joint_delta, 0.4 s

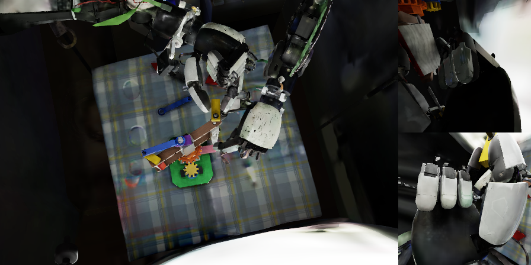R joints 0 -76 37 -88 -32 -72, 473 24 331, 86 -19 -47, -23 -97 -2, 14, tips 39 94 70, 40 53 75, 22 77 8, 37 76 -6, 51 75 -20. L joints 29 -64 68 -12 -20 29, 486 32 137, -16 -97 -19, 99 -16 2, 44, tips 44 -104 69, 42 -33 71, 27 -70 9, 41 -69 -5, 55 -66 -17. Camera 666 -52 1104, -19 5 -98, 23 97 0

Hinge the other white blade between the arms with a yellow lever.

R482499513463512525486t500500500i500499500 L497497499484503519485t500500500i500500500
